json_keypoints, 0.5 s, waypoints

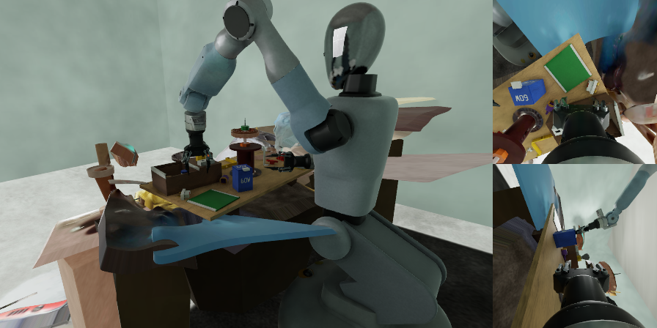R 375 -36 705, 67 74 3, 11 -13 99, 47. L 485 263 708, 16 -12 -98, 51 86 -2, 70. Camera -327 901 1052, 63 -72 -29, -75 -66 -1
{"right": {"points": [294.3, -124.1, 701.9, 371.7, -31.1, 672.2, 378.8, -40.1, 737.9]}, "left": {"points": [466.2, 277.0, 825.7, 508.3, 301.5, 707.2, 462.7, 224.1, 709.1]}}

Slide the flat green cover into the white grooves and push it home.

{"right": {"points": [294.3, -124.1, 701.9, 371.7, -31.2, 672.2, 378.9, -40.1, 738.0]}, "left": {"points": [460.2, 268.9, 797.2, 488.4, 308.1, 678.5, 475.0, 219.3, 680.0]}}
